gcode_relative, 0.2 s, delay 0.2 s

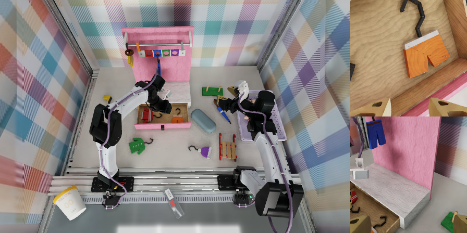R 325 -218 301, 76 63 -18, 64 -77 0, 62. L 358 48 104, 6 -39 -92, -36 -87 35, 28. Camera -161 1 954, 50 0 -87, -1 -100 -1

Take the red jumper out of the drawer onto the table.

T1 G91 G1 X0.0 Y0.0 Z0.0 A0.0 B0.0 C0.0 S60.5
T2 G91 G1 X-1.2 Y6.5 Z2.3 A2.6 B-3.5 C-7.2 S23.8
